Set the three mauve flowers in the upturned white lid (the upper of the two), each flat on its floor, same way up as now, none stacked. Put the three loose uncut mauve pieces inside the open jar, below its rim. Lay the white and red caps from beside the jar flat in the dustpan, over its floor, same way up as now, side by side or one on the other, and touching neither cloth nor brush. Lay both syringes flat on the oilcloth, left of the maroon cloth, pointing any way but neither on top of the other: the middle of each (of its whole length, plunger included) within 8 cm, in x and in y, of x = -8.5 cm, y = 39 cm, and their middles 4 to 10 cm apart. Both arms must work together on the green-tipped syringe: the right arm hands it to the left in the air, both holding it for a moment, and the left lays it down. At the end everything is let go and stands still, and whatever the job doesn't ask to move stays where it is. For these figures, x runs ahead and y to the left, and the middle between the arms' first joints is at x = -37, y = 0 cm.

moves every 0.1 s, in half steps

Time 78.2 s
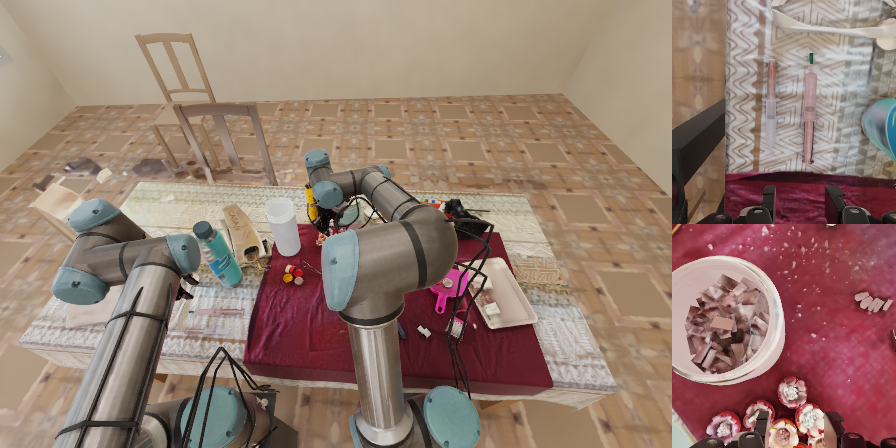C550 R490712419510599490429501429043 L397677343521598500500500600038

R521602481
R517590484
R512572490
R509556493
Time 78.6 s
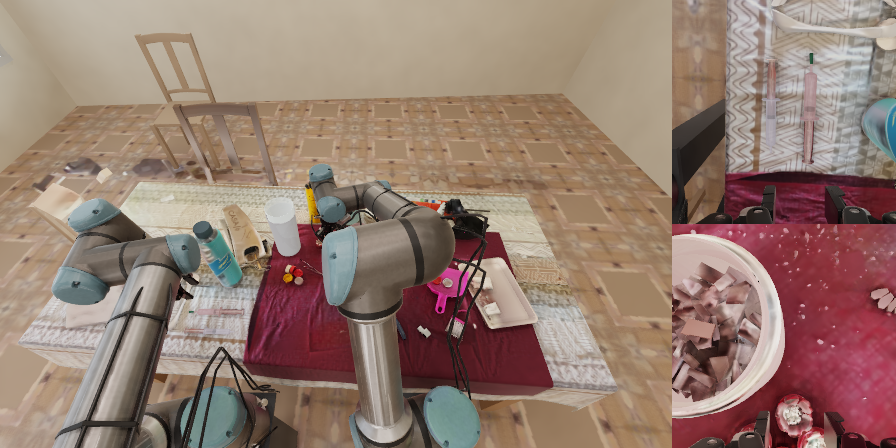C550 R492723416510599490429501429043 L397677343521598500500500600038

R507542495
R505532497
R504520499
R502512498
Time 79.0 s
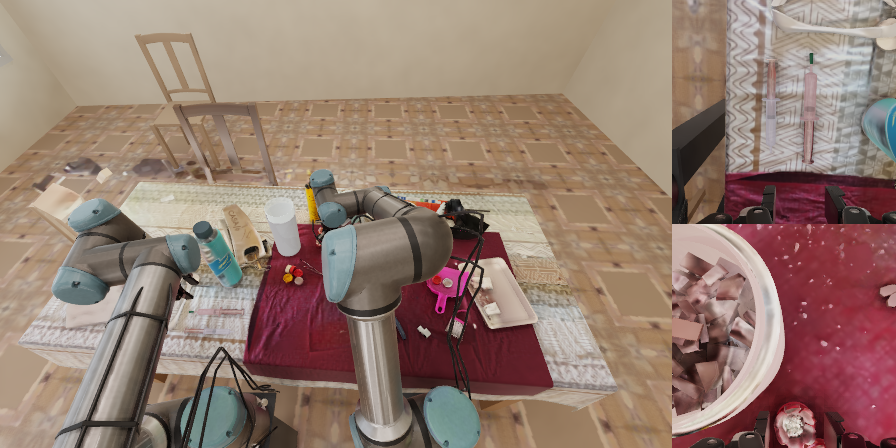C550 R493727416510599490429501429043 L397677343521598500500500600038

R502506500
hold
R502502500500502500460
R502502500500502500460
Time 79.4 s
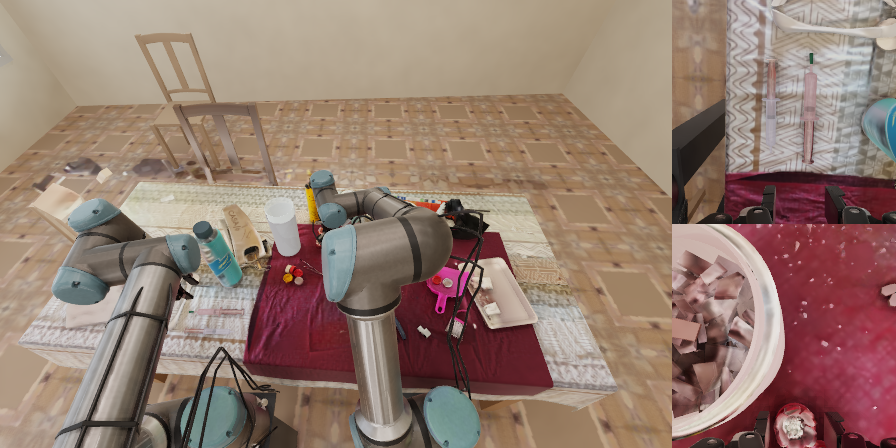C550 R493728416510599490429501429043 L397677343521598500500500600038

R502500500500502500460
hold
R500500500500502500470
R500500500500500500471
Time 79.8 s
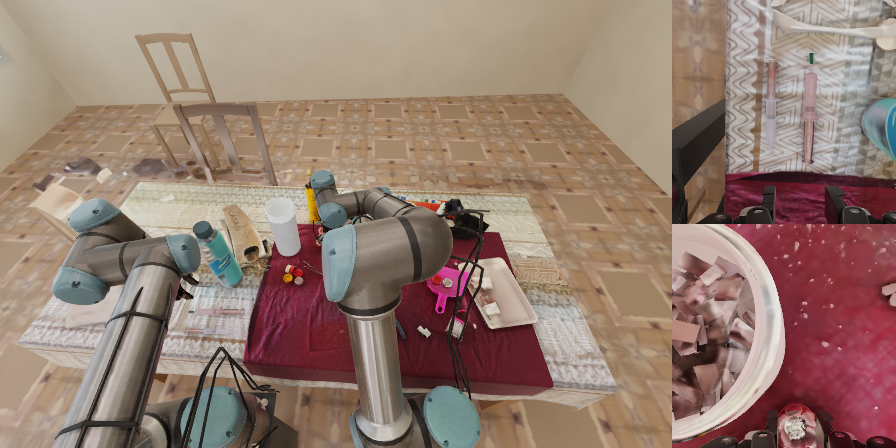C550 R493728416510599490429501430029 L397677343521598500500500600038

R500500500500500500471
R500484500
R500466500
R499436504
R496406512
